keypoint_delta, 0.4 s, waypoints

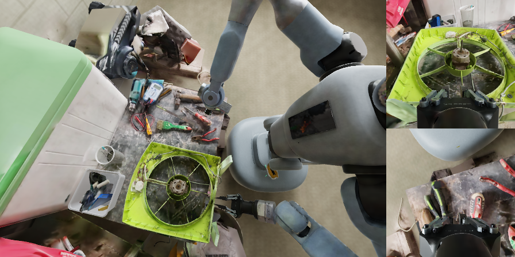R 99 852 351, 6 98 18, -50 19 -85, 14. L 103 774 -129, -80 60 6, 21 18 96, 24. Camera 928, 0 96 27, 100 0 0

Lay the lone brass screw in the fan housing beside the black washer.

R499506522498499501504499508 L500500500499499495501501504
